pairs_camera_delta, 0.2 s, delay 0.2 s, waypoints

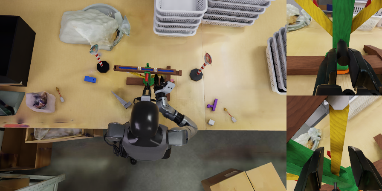R 86 -104 1229, -6 -91 41, 75 23 62, 34. L 25 -47 1283, 10 -96 25, 99 8 -7, 15. Camera 1340, 0 -22 -98

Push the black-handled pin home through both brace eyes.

R: position x=+0 y=+0 z=+0 rotation rx=+0.5 ry=+0.0 rz=-0.2 grip=+1 | L: position x=+1 y=+0 z=+0 rotation rx=+0.5 ry=-0.1 rz=+0.4 grip=+16
